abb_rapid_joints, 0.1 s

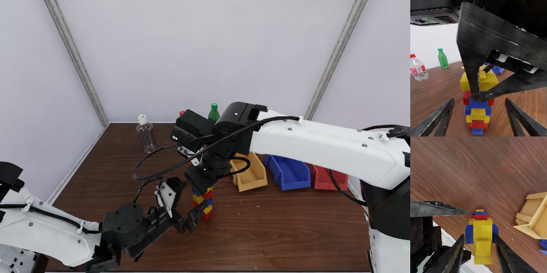R joints 66 118 117 -71 7 21, 208 15 174, 24 23 -94, 70 -72 0, 51. L joints -74 97 24 69 -29 -3, 188 36 150, 70 -71 -5, -71 -70 2, 83. Camera -80 6 575, 77 0 -63, 0 -100 0
T_ROB_R: MoveAbsJ [66.0,118.2,117.4,-71.2,6.8,20.7], vmax, fine, tool0;
T_ROB_R: g_MoveTo 51.0;
T_ROB_L: MoveAbsJ [-74.4,96.9,24.4,69.3,-28.7,-2.8], vmax, fine, tool0;
T_ROB_L: g_MoveTo 82.8;

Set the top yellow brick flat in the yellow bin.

T_ROB_R: MoveAbsJ [65.8,117.5,117.2,-70.9,7.0,20.3], vmax, fine, tool0;
T_ROB_R: g_MoveTo 50.1;
T_ROB_L: MoveAbsJ [-73.6,97.8,24.9,70.5,-27.4,-1.4], vmax, fine, tool0;
T_ROB_L: g_MoveTo 82.2;
